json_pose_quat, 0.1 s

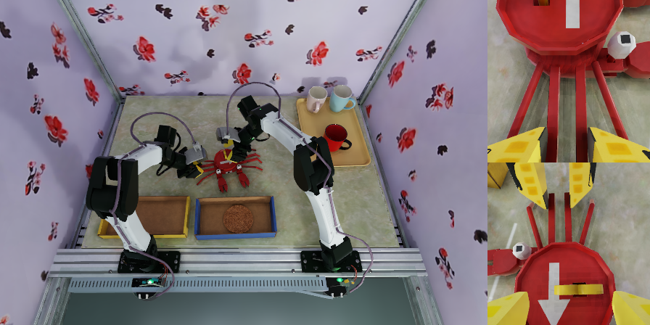R 379 46 98, -16 65 -75, 97 22 -2, 58. L 339 159 48, 17 -63 -76, -97 -24 -2, 28. Camera -174 2 949, 51 -1 -86, -1 -100 1
{"right": {"position": [0.379, 0.046, 0.098], "rotation": [0.285, -0.585, -0.728, -0.215], "gripper": 0.058}, "left": {"position": [0.339, 0.159, 0.048], "rotation": [0.209, 0.735, -0.581, 0.281], "gripper": 0.028}}

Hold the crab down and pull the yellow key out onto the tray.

{"right": {"position": [0.381, 0.052, 0.092], "rotation": [0.283, -0.585, -0.728, -0.218], "gripper": 0.057}, "left": {"position": [0.330, 0.166, 0.035], "rotation": [0.205, 0.740, -0.589, 0.253], "gripper": 0.017}}
